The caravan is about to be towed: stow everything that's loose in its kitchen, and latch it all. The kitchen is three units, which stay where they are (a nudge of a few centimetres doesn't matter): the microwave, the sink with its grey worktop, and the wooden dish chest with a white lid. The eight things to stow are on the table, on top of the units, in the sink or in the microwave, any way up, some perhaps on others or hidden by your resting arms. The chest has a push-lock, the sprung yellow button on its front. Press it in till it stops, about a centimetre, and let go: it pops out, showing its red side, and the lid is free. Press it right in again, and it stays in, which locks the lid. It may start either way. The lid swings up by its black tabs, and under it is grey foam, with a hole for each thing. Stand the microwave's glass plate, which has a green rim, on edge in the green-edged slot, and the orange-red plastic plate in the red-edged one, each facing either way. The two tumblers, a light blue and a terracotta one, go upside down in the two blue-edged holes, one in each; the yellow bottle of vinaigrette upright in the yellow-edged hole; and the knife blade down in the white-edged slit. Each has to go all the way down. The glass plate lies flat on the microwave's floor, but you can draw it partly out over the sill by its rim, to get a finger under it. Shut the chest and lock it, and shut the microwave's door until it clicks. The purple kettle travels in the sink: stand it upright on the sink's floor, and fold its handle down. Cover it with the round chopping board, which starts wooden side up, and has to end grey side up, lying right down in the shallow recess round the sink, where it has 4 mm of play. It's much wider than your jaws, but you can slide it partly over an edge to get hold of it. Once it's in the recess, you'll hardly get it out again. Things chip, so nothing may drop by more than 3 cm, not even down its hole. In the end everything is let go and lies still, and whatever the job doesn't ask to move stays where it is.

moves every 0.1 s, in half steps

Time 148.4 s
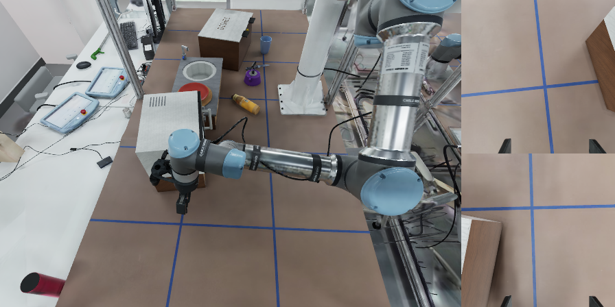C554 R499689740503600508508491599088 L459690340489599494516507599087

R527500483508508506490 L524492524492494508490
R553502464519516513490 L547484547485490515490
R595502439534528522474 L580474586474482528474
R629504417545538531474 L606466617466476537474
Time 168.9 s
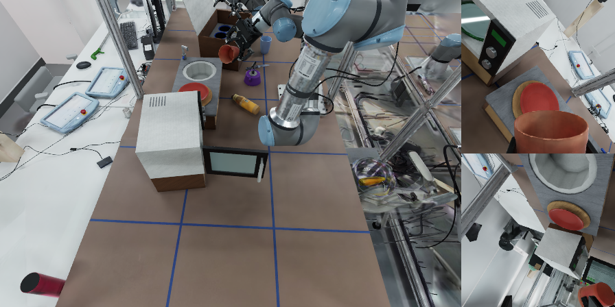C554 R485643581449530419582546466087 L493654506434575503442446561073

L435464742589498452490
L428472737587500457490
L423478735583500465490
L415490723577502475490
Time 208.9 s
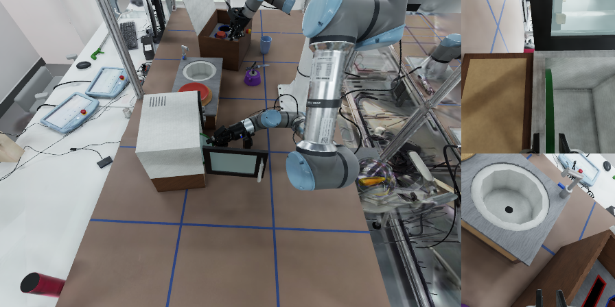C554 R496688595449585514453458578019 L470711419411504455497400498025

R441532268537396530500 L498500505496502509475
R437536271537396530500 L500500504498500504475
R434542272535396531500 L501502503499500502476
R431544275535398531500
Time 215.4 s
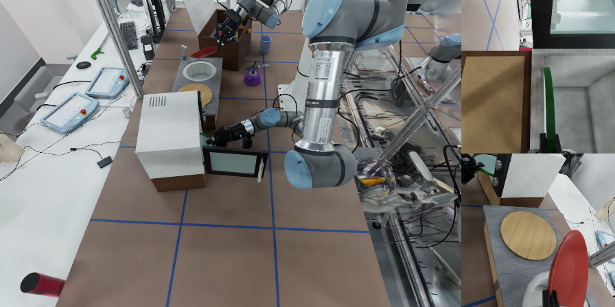C554 R480675558443568454419462544005 L470711420410500456500400500010

R535406719439564445496
R531410721441564446496
R530418723441566446496
R530424725442566444496
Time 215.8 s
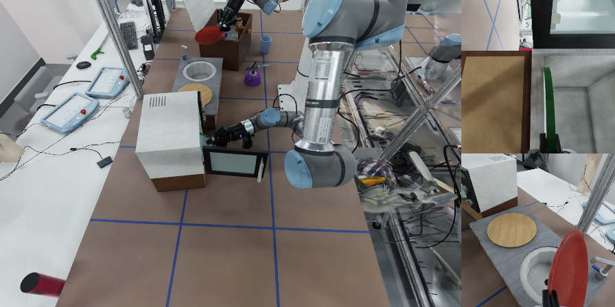C554 R483665585446570452430494571005 L470711420410500456500400500010

R533436727440568443496
R535448728438568442496
R542476726438568442496
R547500726438568442496
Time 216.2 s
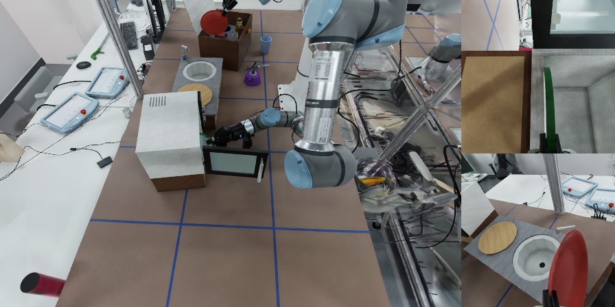C554 R487660613449570450455529585005 L470711420410500456500400500010

R548532707443564446496
R548552688447558451496
R541574640460546463496
R530592601469534471496
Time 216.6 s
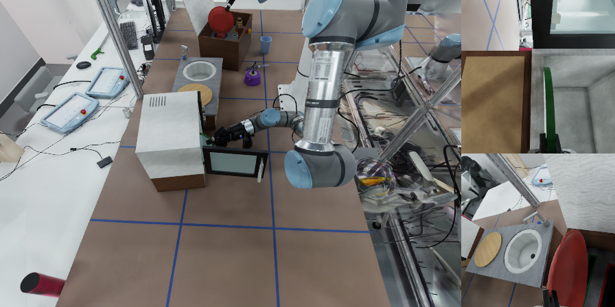C554 R492666636451569447485553583005 L470711420410500456500400500010

R520598559479522482496
R510600526489512491496
R504576511493506495496
R502550501
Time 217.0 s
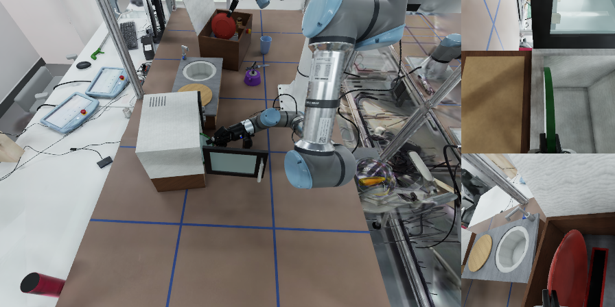C554 R494677641451569446494559580005 L470711420410500456500400500010

R501528498
R501512498
R501504498
hold
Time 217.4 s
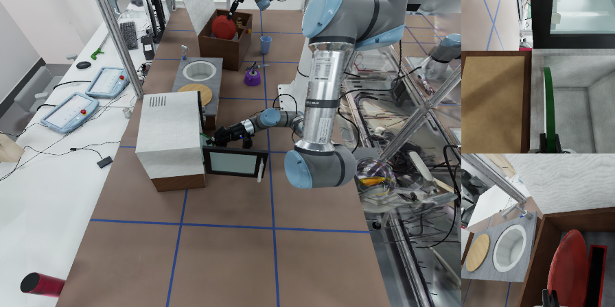C554 R494680641452569446495560580005 L470711420410500456500400500010

hold
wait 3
R500498500504504500496
R502498501510510498496
R502504501511510496496
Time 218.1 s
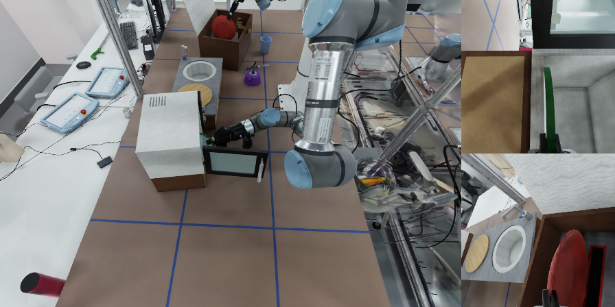C554 R494680641451569447496559581004 L470711420410500456500400500010

R502510501511510496496
R502510501508506497496
R502508501505504498496
R500506500
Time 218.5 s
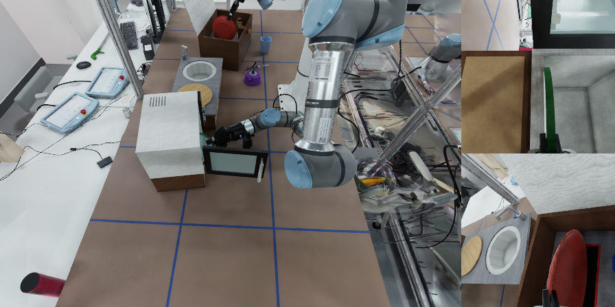C554 R494680641450572451499556583004 L470711420410500456500400500010

hold
hold
hold
hold
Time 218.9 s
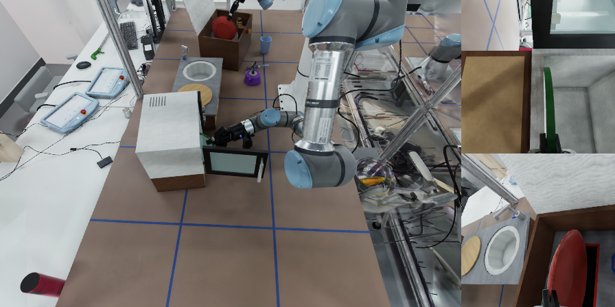C554 R494681641450572452500555583004 L470711420410500456500400500010

hold
R502502501502500501496
R502504501504500500496
R502508501
R502514501
R502516501
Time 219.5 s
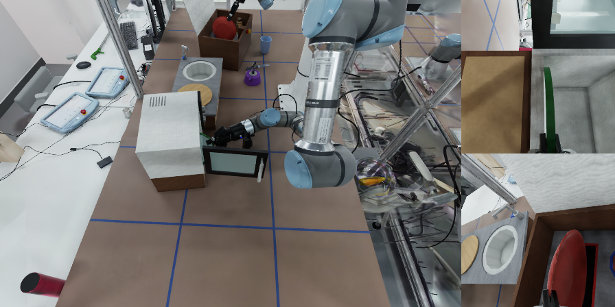C554 R494682641450573453500554584004 L470711420410500456500400500010

R502518501
R501522503
R499522502
R499518502
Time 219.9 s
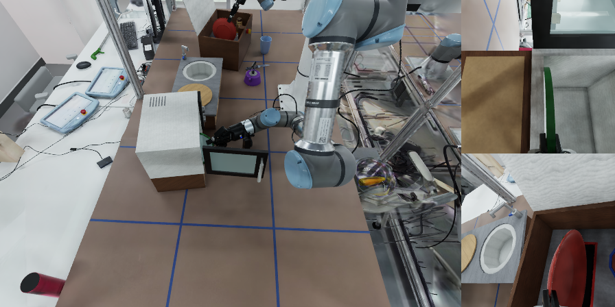C554 R494684641450573453500554584004 L470711420410500456500400500010

R499512502
R500506500
hold
hold
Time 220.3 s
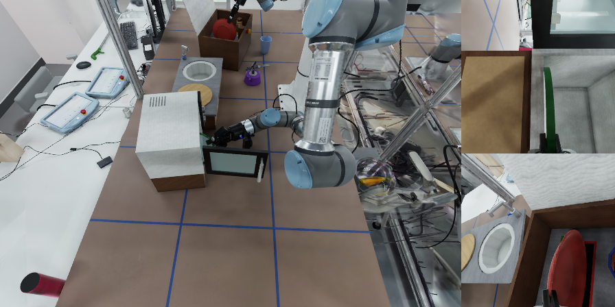C554 R495685641450573453500554584004 L470711420410500456500400500010

R499508502
R500516504
R500532509
R503546512
R501564512
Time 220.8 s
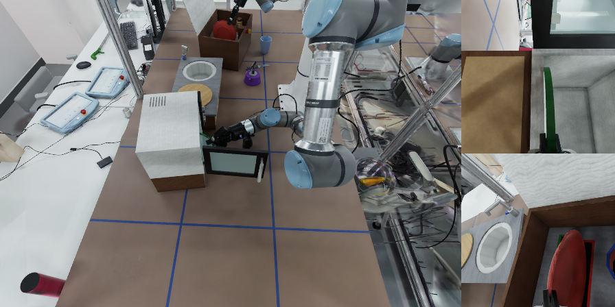C554 R495689642450573453500554584004 L470711420410500456500400500010

R502580510
R501592507
R501596503
R500584500
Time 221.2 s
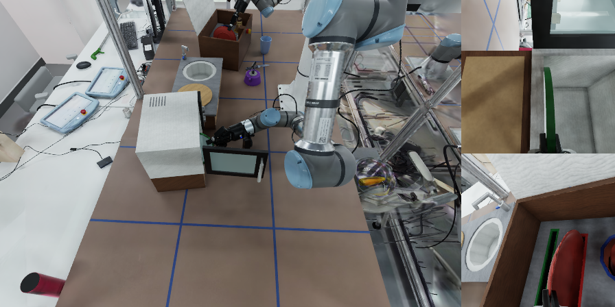C554 R495699643450573453500554584004 L470711420410500456500400500010

R500570500
R500554500
R501542498
R501528498
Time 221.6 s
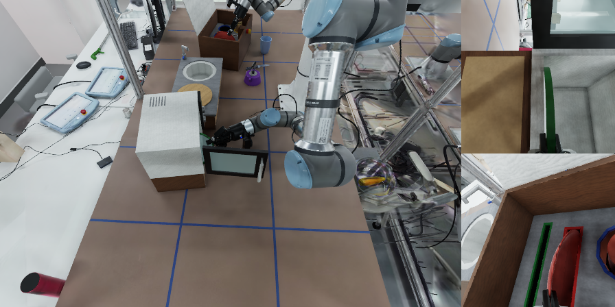C554 R495707643450573453500554584004 L470711420410500456500400500010

R501518498
R500508500500500500516
R500504500500500500516
R500500500500500500516
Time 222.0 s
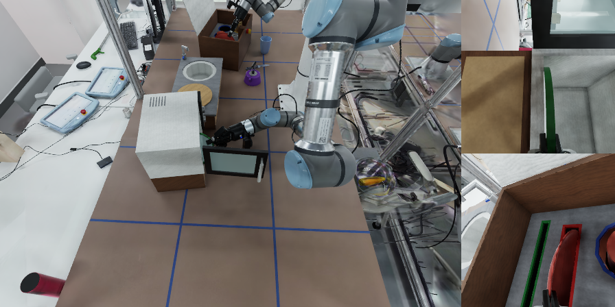C554 R495708643450573453500554584008 L470711420410500456500400500010

R500498500500500500516
R500498500500500500508
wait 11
R514478517 L514484502
R529456533 L531466505
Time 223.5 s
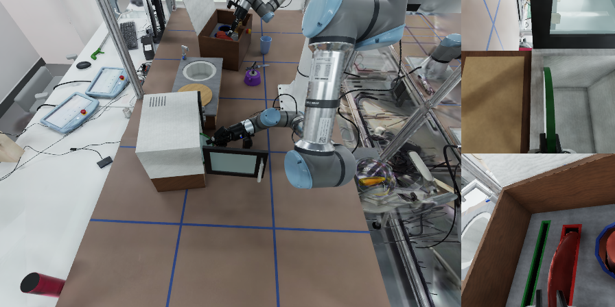C554 R495708643450573453500554584020 L470710420410500456500400500010

R536414538504504500500 L568462508
R538380538506508501500 L602466512501500498490
R536368522523528503540 L632460523511496496490
R534366506538546508540 L650454531518492493490
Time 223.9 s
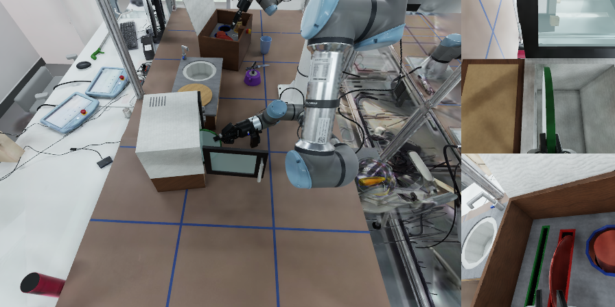C554 R499696647448575459504551586020 L481706421411502455499400498010

R559404491550564507540 L665438551535486485490
R588440480556576503540 L674424570546480479490
R615480477555580498540 L664434609552478471490
R634508474554578497540 L649448642552476462490
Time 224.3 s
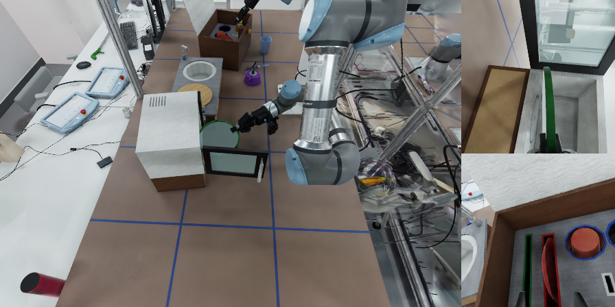C554 R508689645441580493532531590060 L500699430415516451492402481010

R643526473548574495528 L615460675555482459490
R645538474545568496528 L587468698559488456490
R647550473543566497520 L547440700577498469490
R651558475545566498507 L517410695596504481490
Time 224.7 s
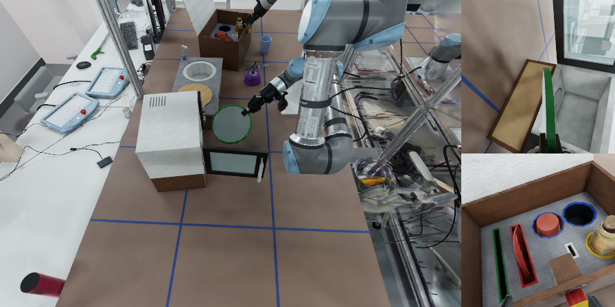C554 R524693643446580524557514581087 L511694452422542453479412457010

R662576480550570505500 L513398698605500490490
R675592485559574511500 L518394702611494492490
R676608497570570524500 L536414710603486489490
R678620508581566536500 L555436717595480483490
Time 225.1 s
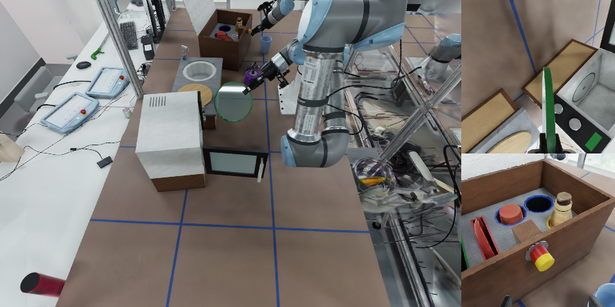C554 R541704642455572553576500565087 L514683476425561475477440423010

R660624523589552550500 L559450723588478478490
R639620533594538559500 L558458729586478473490
R610610538592522560500 L523448725588484473490
R591604540586512558500 L489434718592488475490
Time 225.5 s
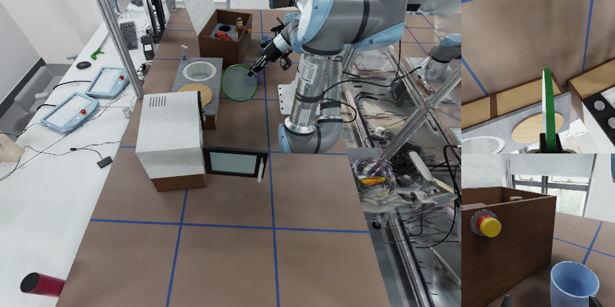C554 R559720646457536583588496548087 L520677502433574494480475405010

R572590536572506549500 L444410701594492480490
R558576532561504540500 L412390684592496484490
R539552521541502527500 L413368673584494489490
R525532513525500518500 L421350669575492494490
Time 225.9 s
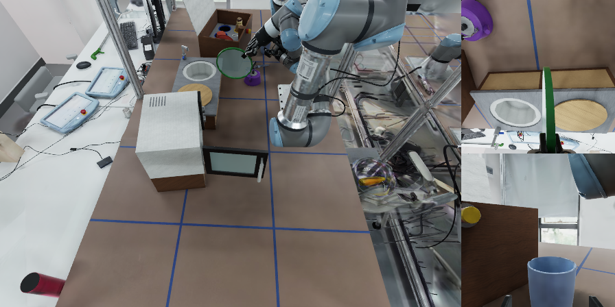C554 R566729650455505589589499545087 L512666525439576521483513402010

R515516506513500510500 L420334653556506512490
R508508501507500505500 L413324639539520530490
R505504498 L399338639530532542490
R503502497 L387354642524538550490
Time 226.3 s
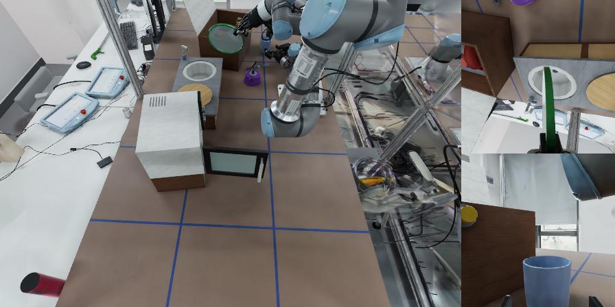C554 R567731651455500589589500545087 L501647543435565539475530408010

L397410664532528532490
L412460684539518511490
L430502703540504489490
L443528713536494472490
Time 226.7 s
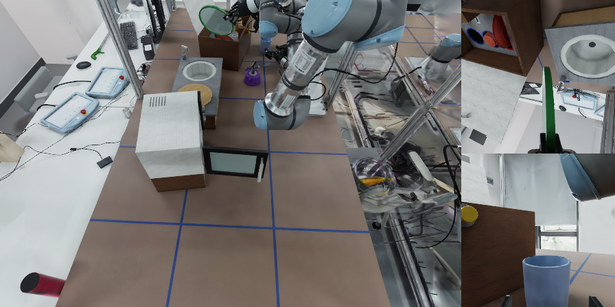C554 R567731651455499589589500545087 L490640564434554553465540415010

L452526722510484467490
L460516725483476469490
L478528722456482472490
L496544717435490474490
